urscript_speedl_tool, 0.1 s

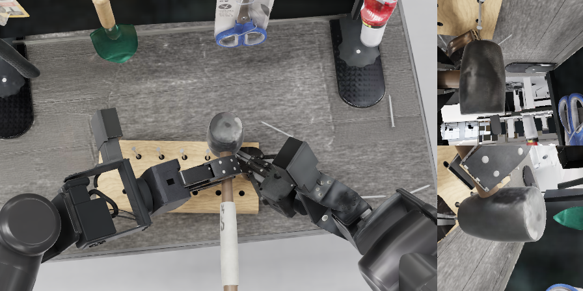R 34 1058 307, -71 46 53, 60 0 80, 2. L 10 992 271, 87 32 36, 34 -94 2, 21. Camera 1112, 0 96 30, 100 0 0

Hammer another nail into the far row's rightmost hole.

speedl(in_tool([-0.011, -0.002, 0.005, 0.00, 0.00, 0.00]), a=5) # right
rq_move(255) # right
speedl(in_tool([-0.001, -0.010, 0.001, -0.02, -0.03, -0.02]), a=5) # left
rq_move(255) # left
